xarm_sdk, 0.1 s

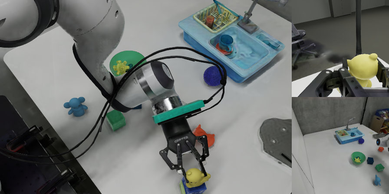R 464 -353 177, -38 -90 -19, -90 41 -13, 46. Camera 251 -391 826, 37 40 -84, 74 -68 0
arm.set_servo_cartesian([463.9, -353.4, 177.1, -145.9, -76.6, -147.8])
arm.set_gripper_position(447)

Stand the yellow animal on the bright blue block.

arm.set_servo_cartesian([464.1, -356.1, 169.6, -145.6, -77.1, -148.5])
arm.set_gripper_position(70)
